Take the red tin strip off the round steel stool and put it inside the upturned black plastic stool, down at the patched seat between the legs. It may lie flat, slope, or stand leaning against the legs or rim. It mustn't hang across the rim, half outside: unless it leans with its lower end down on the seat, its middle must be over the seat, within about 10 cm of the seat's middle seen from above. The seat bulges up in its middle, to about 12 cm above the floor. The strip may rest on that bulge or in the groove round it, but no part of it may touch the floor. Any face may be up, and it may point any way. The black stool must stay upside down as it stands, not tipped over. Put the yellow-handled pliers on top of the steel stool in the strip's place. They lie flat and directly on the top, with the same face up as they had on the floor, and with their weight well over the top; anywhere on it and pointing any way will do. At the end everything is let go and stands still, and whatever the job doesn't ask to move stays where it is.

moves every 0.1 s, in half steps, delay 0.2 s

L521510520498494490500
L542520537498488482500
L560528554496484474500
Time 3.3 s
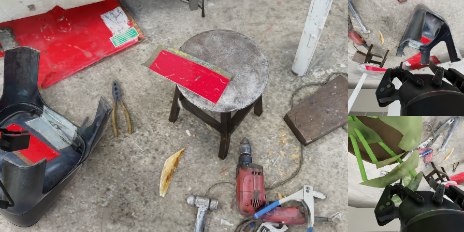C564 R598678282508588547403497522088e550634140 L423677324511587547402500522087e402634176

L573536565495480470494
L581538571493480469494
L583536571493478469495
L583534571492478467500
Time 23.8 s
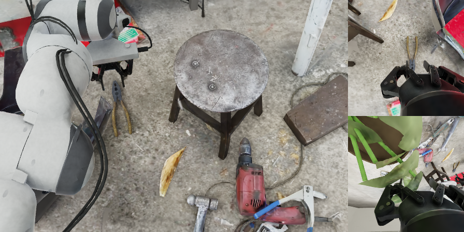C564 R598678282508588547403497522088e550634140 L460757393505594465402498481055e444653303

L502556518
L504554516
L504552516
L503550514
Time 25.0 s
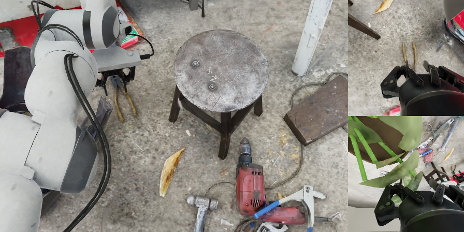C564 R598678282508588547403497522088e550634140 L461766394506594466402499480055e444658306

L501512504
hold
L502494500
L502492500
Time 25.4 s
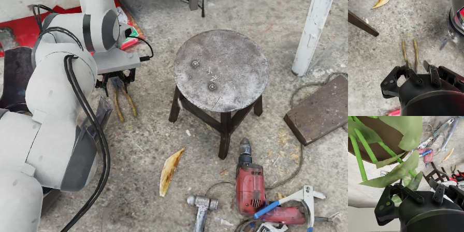C564 R598678282508588547403497522088e550634140 L461769395507594466402500480055e444661307

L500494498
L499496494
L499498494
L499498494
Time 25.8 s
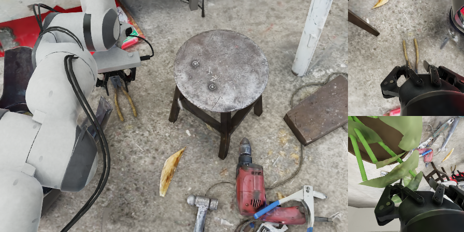C564 R598678282508588547403497522088e550634140 L461769396507594467402500481055e443661307

L499498494
L499498494
L499498494
L495494512505494503500
L491490525511488504500
L490486535515484505500
L491486531514484505500
L494492526514484505500
L497498521514484505500
L499504521514484505500
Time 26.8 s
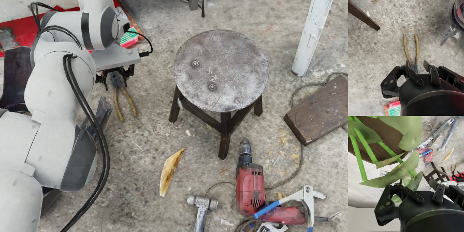C564 R598678282508588547403497522088e550634140 L460767400507596473403501477055e443660307

L500506518512484505500
L500504516512486505500
L498502519512486505500
L498502517510486506500
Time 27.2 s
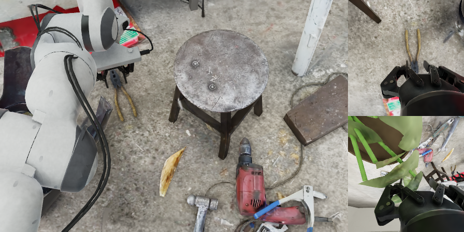C564 R598678282508588547403497522088e550634140 L460768403507597478404501472055e444660307

L498500511507488504500
L497500507505490505500
L499500504505492503500
L499500502505494503500
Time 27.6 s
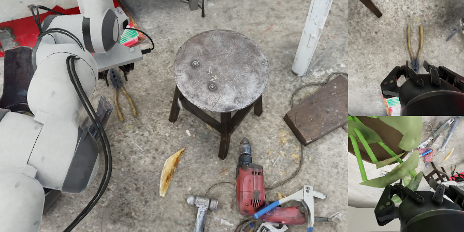C564 R598678282508588547403497522088e550634140 L460769405507598481405501469055e444660306

L499498502503494503500
L498498500503494503500
L498496500503496503500
hold
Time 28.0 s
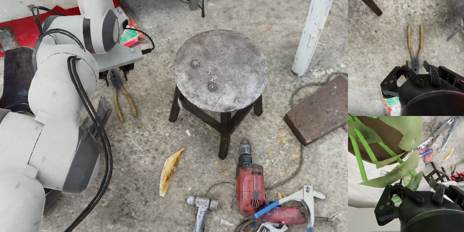C564 R598678282508588547403497522088e550634140 L460769406506598482405500468055e445660306

hold
hold
hold
hold
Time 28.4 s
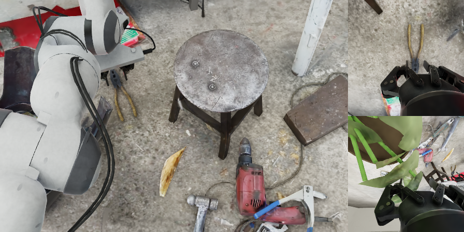C564 R598678282508588547403497522088e550634140 L460768406505598483406500467055e446659305

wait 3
L500514502500498498500
L500526502
L501534504
L501540504
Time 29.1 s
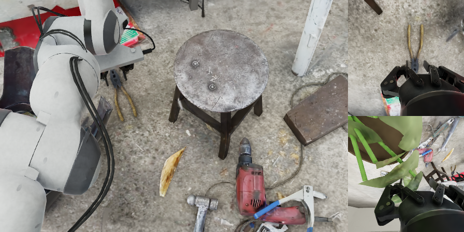C564 R598678282508588547403497522088e550634140 L460769405506598483406500466055e446659305

L501536506
L504532507
L504524507
L506516509
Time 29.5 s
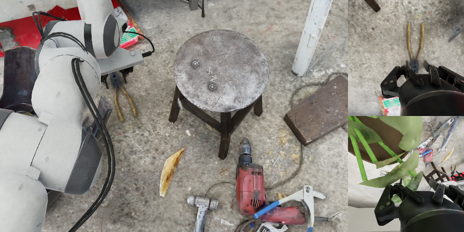C564 R598678282508588547403497522088e550634140 L459772405506598483406499465055e446660306

L506514509500502498494
L506512509500502498494
L506512509500502498460
L506512509500502498460
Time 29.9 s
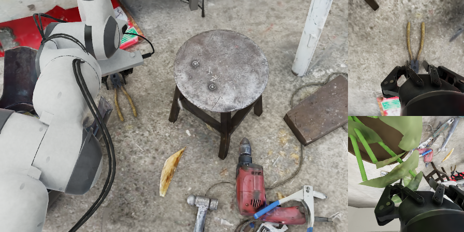C564 R598678282508588547403497522088e550634140 L459773405505598483406499465049e446660306

L506512509501500498460
L502508510502500500463
L498506509500500500472
L498506509500500500472
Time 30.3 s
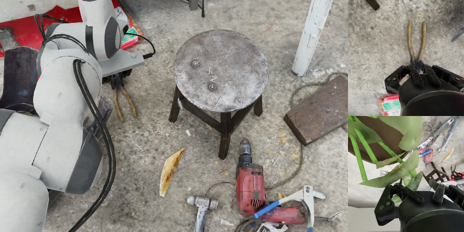C564 R598678282508588547403497522088e550634140 L460774405506598483406500465028e446661306

L497506507500500500472
L499506506
L499506504
L499506504
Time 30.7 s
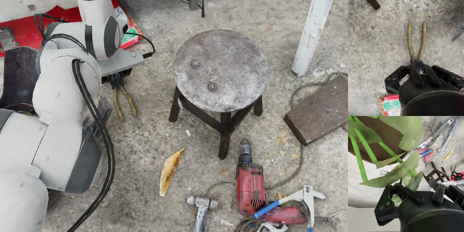C564 R598678282508588547403497522088e550634140 L460774405507598483406500465028e445661307

L499506502
L499486502
L499466502
L501424512
